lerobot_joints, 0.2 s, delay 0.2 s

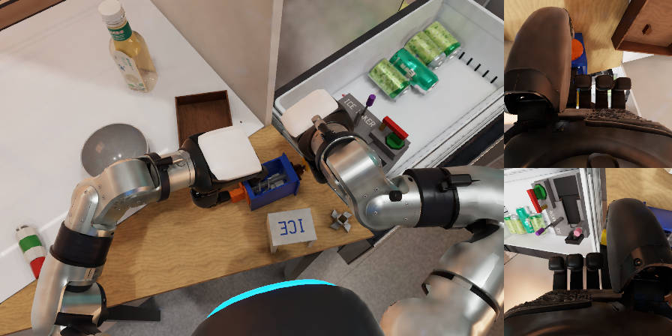R joints -76 -71 63 -44 -40 57 74, 305 -148 85, -1 14 -99, 98 17 2, 21, tips -63 82 184, -69 121 189, -56 85 122, -74 95 117, -93 101 109. L joints -57 45 -29 3 20 -44 -50, 287 -13 63, -9 -26 -96, -17 96 -24, 38, tips -25 -66 197, -26 -125 203, -29 -83 134, -49 -88 131, -70 -93 128. Camera 72 19 630, 40 -10 -91, -25 -97 0
{"right_j1.pos": -75.7, "right_j2.pos": -70.7, "right_j3.pos": 62.6, "right_j4.pos": -43.6, "right_j5.pos": -39.6, "right_j6.pos": 56.8, "right_j7.pos": 74.0, "right_grip.pos": 21, "right_thumb_x.pos": -63.4, "right_thumb_y.pos": 81.7, "right_thumb_z.pos": 183.8, "right_index_x.pos": -68.6, "right_index_y.pos": 120.5, "right_index_z.pos": 188.5, "right_middle_x.pos": -55.9, "right_middle_y.pos": 85.2, "right_middle_z.pos": 121.9, "right_ring_x.pos": -74.3, "right_ring_y.pos": 94.9, "right_ring_z.pos": 116.7, "right_little_x.pos": -92.5, "right_little_y.pos": 101.3, "right_little_z.pos": 108.6, "left_j1.pos": -57.2, "left_j2.pos": 45.0, "left_j3.pos": -29.3, "left_j4.pos": 3.0, "left_j5.pos": 19.8, "left_j6.pos": -43.9, "left_j7.pos": -49.7, "left_grip.pos": 39, "left_thumb_x.pos": -24.9, "left_thumb_y.pos": -66.4, "left_thumb_z.pos": 197.4, "left_index_x.pos": -26.3, "left_index_y.pos": -125.3, "left_index_z.pos": 203.1, "left_middle_x.pos": -29.1, "left_middle_y.pos": -83.1, "left_middle_z.pos": 134.3, "left_ring_x.pos": -49.1, "left_ring_y.pos": -87.5, "left_ring_z.pos": 130.6, "left_little_x.pos": -69.9, "left_little_y.pos": -92.8, "left_little_z.pos": 128.1}

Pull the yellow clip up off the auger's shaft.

{"right_j1.pos": -77.0, "right_j2.pos": -70.1, "right_j3.pos": 63.3, "right_j4.pos": -43.6, "right_j5.pos": -41.6, "right_j6.pos": 58.1, "right_j7.pos": 74.3, "right_grip.pos": 2, "right_thumb_x.pos": -63.5, "right_thumb_y.pos": 81.3, "right_thumb_z.pos": 183.9, "right_index_x.pos": -68.6, "right_index_y.pos": 120.7, "right_index_z.pos": 188.6, "right_middle_x.pos": -55.9, "right_middle_y.pos": 85.2, "right_middle_z.pos": 121.9, "right_ring_x.pos": -74.3, "right_ring_y.pos": 94.9, "right_ring_z.pos": 116.7, "right_little_x.pos": -92.5, "right_little_y.pos": 101.3, "right_little_z.pos": 108.6, "left_j1.pos": -57.0, "left_j2.pos": 45.2, "left_j3.pos": -29.7, "left_j4.pos": 2.9, "left_j5.pos": 19.7, "left_j6.pos": -43.5, "left_j7.pos": -50.3, "left_grip.pos": 22, "left_thumb_x.pos": -24.9, "left_thumb_y.pos": -66.4, "left_thumb_z.pos": 197.5, "left_index_x.pos": -26.3, "left_index_y.pos": -125.3, "left_index_z.pos": 203.1, "left_middle_x.pos": -29.1, "left_middle_y.pos": -83.1, "left_middle_z.pos": 134.3, "left_ring_x.pos": -49.1, "left_ring_y.pos": -87.5, "left_ring_z.pos": 130.6, "left_little_x.pos": -69.9, "left_little_y.pos": -92.8, "left_little_z.pos": 128.1}
